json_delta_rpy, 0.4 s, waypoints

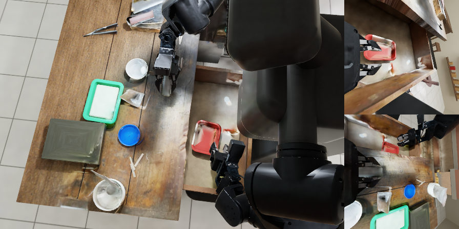R 264 -103 66, -1 55 -84, 100 -3 -3, 31. L 35 64 -87, 6 -70 -72, -98 8 -16, 40. Camera 203 248 948, 3 -28 -96, -99 -11 0

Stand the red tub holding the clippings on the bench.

{"right": {"position": {"x": -0.8, "y": -1.8, "z": -5.1}, "rotation": {"roll": -2.1, "pitch": -0.7, "yaw": 0.6}, "grip": 0.00}, "left": {"position": {"x": -1.7, "y": -8.1, "z": -11.3}, "rotation": {"roll": 1.1, "pitch": 0.0, "yaw": -0.7}, "grip": 0.37}}
